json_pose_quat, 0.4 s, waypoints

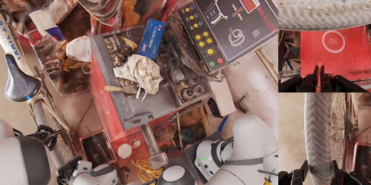R 253 265 -234, 40 28 -87, 17 -96 -23, 52. L 424 218 -91, 11 -81 -57, 99 4 14, 7. Camera 218 148 924, 21 -35 -91, -44 -87 23
{"right": {"position": [0.253, 0.265, -0.234], "rotation": [0.132, -0.966, -0.057, -0.217], "gripper": 0.052}, "left": {"position": [0.424, 0.218, -0.091], "rotation": [0.373, 0.636, 0.618, -0.274], "gripper": 0.007}}

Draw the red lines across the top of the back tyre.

{"right": {"position": [0.256, 0.273, -0.239], "rotation": [0.144, -0.963, -0.055, -0.219], "gripper": 0.088}, "left": {"position": [0.401, 0.084, 0.019], "rotation": [0.272, 0.672, 0.656, -0.209], "gripper": 0.000}}
